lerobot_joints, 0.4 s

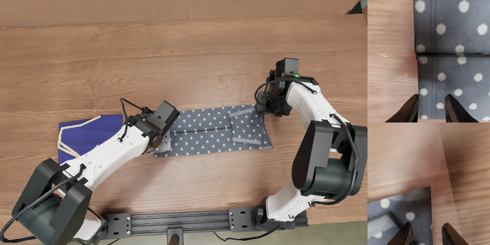R joints -10 108 68 -45 -2 3, 355 -314 33, 14 -2 -99, -23 -97 -1, 26. L joints -39 99 58 -44 -5 -39, 249 67 36, 12 -2 -99, 1 -100 2, 26. Camera 68 -11 828, 30 -2 -95, -5 -100 0
{"right_j1.pos": -10.4, "right_j2.pos": 107.7, "right_j3.pos": 68.2, "right_j4.pos": -44.9, "right_j5.pos": -2.1, "right_j6.pos": 3.3, "right_grip.pos": 28, "left_j1.pos": -39.2, "left_j2.pos": 98.8, "left_j3.pos": 57.8, "left_j4.pos": -43.8, "left_j5.pos": -5.2, "left_j6.pos": -39.5, "left_grip.pos": 28}

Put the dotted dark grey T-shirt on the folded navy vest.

{"right_j1.pos": -9.9, "right_j2.pos": 107.9, "right_j3.pos": 65.2, "right_j4.pos": -41.0, "right_j5.pos": -1.6, "right_j6.pos": 2.8, "right_grip.pos": 27, "left_j1.pos": -39.7, "left_j2.pos": 99.6, "left_j3.pos": 54.6, "left_j4.pos": -39.6, "left_j5.pos": -8.2, "left_j6.pos": -41.0, "left_grip.pos": 27}
